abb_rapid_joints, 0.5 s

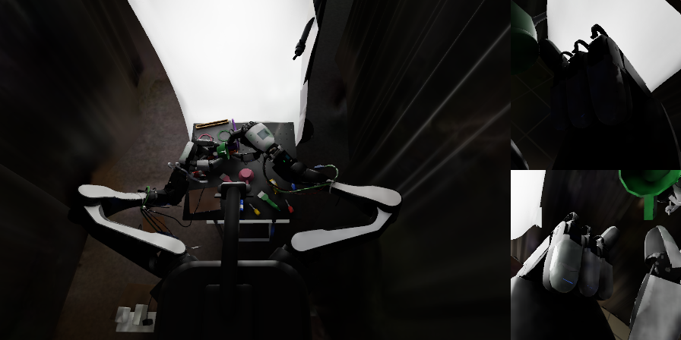R joints -15 -45 35 12 39 -53, 376 3 305, -12 97 -22, -80 -23 -55, 32, tips 36 100 70, 38 43 76, 23 74 6, 39 72 -7, 54 70 -19. L joints 49 -49 41 -33 -65 16, 406 62 231, 8 -91 40, 99 12 7, 43, tips 35 -108 75, 35 -39 79, 19 -74 13, 34 -73 -1, 48 -73 -14. Camera -162 -47 1163, 46 -2 -89, -7 -100 -1
T_ROB_R: MoveAbsJ [-15.4,-45.2,34.7,11.7,39.1,-52.5], vmax, fine, tool0;
T_ROB_R: g_MoveTo 32.0;
T_ROB_R: Set_thumb [36.4,99.5,70.1];
T_ROB_R: Set_index [37.6,42.8,75.6];
T_ROB_R: Set_middle [23.0,74.3,5.8];
T_ROB_R: Set_ring [38.8,72.4,-6.8];
T_ROB_R: Set_little [54.2,70.5,-19.3];
T_ROB_L: MoveAbsJ [49.0,-48.6,41.0,-33.4,-64.9,16.1], vmax, fine, tool0;
T_ROB_L: g_MoveTo 43.2;
T_ROB_L: Set_thumb [34.8,-108.1,75.4];
T_ROB_L: Set_index [35.5,-38.9,78.5];
T_ROB_L: Set_middle [19.3,-73.7,13.5];
T_ROB_L: Set_ring [34.0,-73.3,-0.6];
T_ROB_L: Set_little [48.4,-72.9,-14.4];

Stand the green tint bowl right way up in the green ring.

T_ROB_R: g_MoveTo 38.7;
T_ROB_R: Set_thumb [36.5,99.3,70.1];
T_ROB_R: Set_index [37.6,43.2,75.5];
T_ROB_L: MoveAbsJ [50.2,-50.4,37.0,-37.0,-68.8,16.8], vmax, fine, tool0;
T_ROB_L: g_MoveTo 0.0;
T_ROB_L: Set_thumb [34.7,-108.3,75.5];
